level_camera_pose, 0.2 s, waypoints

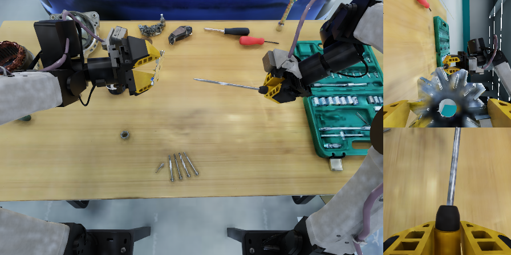R 202 459 302, -64 77 -2, -1 1 100, 22. L -83 386 316, 95 19 27, 20 -98 -1, 76. Camera 550, 1 92 40, 100 -1 0
R550615325436577498499501600022 L479596329595519527520402499076

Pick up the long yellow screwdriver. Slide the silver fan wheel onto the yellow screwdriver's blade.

R548613326434575499498500600000 L486596324598511516506404527062
